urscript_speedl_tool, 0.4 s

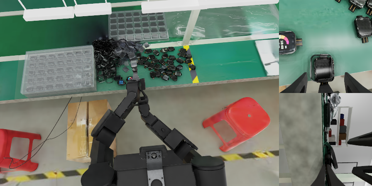R -10 1162 497, -17 0 99, 1 -100 0, 2. L -18 1112 526, 18 84 51, 98 -20 -2, 47. Camera 1165, -1 92 38, 100 2 0

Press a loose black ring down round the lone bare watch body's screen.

speedl(in_tool([0.000, 0.000, 0.000, 0.00, 0.00, 0.00]), a=5) # right
rq_move(255) # right
speedl(in_tool([-0.004, -0.001, 0.007, -0.16, -0.20, -0.09]), a=5) # left
rq_move(131) # left
